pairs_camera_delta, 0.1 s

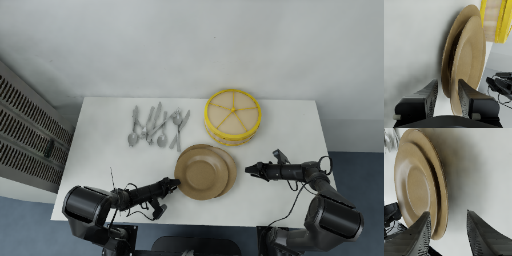R 238 173 907, -73 12 68, 64 47 61, 34. L -67 234 933, 78 -10 62, 41 -66 -63, 31. Camera 990, -2 -43 -90

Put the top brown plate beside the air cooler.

R: position x=-9 y=+8 z=+4 rotation rx=-0.1 ry=-2.9 rz=+1.9 grip=+1 | L: position x=+5 y=-2 z=+3 rotation rx=+0.4 ry=+0.6 rz=-0.2 grip=-1
